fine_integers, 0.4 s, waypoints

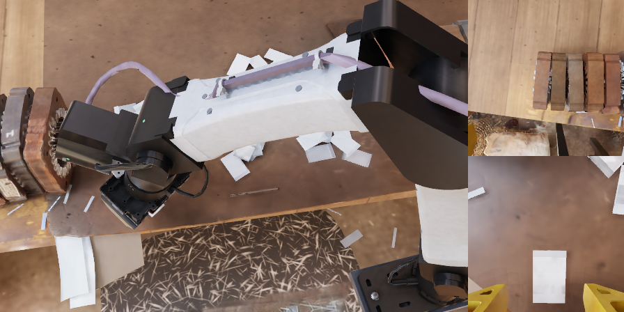R 209 44 41, 27 17 -95, 58 -82 2, 45. L 277 361 310, 48 3 -87, 2 -100 -2, 94. Camera -123 1 703, 47 -12 -87, -25 -97 0
20850,4360,4100,-28794,-9164,-4826,4474,27706,36054,30999,-30147,-176,-7774,9400

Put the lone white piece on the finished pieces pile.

20969,4011,721,-28859,-8810,-4819,4420,27708,36054,31003,-30146,-176,-7777,9400
